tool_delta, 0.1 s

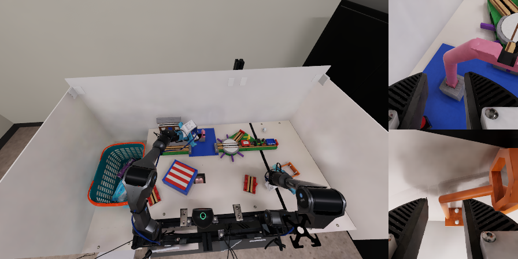R 533 843 300, 68 69 24, -35 1 94, 33. L 10 721 546, 65 54 53, 51 21 -83, 34. Camera 866, -1 79 62, 100 1 0

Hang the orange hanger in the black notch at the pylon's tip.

R502501500499501500495 L500500500500500500501
